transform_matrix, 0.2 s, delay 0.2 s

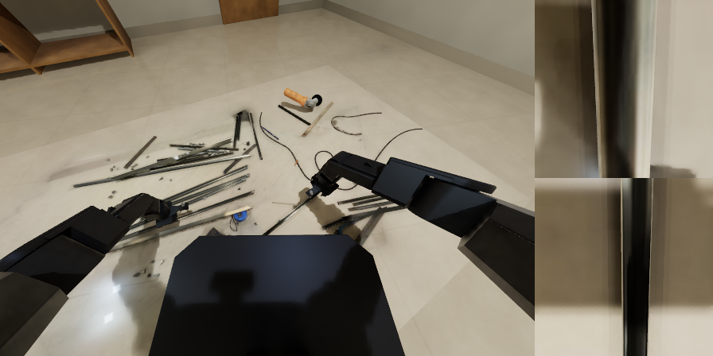R 521 -226 110, 0 0 -100, 81 59 0, 44. L 415 463 24, 1 -3 -100, -93 -36 0, 15. Base. Camera 220 26 751, 50 -1 -87, -1 -100 1
right matrix: -0.592 0.806 0.003 0.521 0.806 0.592 -0.003 -0.226 -0.004 0.001 -1.000 0.110; gripper: 0.044
left matrix: 0.355 -0.935 0.014 0.415 -0.934 -0.356 -0.028 0.463 0.031 -0.003 -1.000 0.024; gripper: 0.015
base: 0.000 0.000 0.000

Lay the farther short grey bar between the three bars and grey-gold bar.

right matrix: -0.593 0.806 0.003 0.521 0.806 0.593 -0.003 -0.226 -0.004 0.001 -1.000 0.110
left matrix: 0.357 -0.934 0.011 0.415 -0.934 -0.357 -0.028 0.461 0.030 0.000 -1.000 0.022; gripper: 0.000
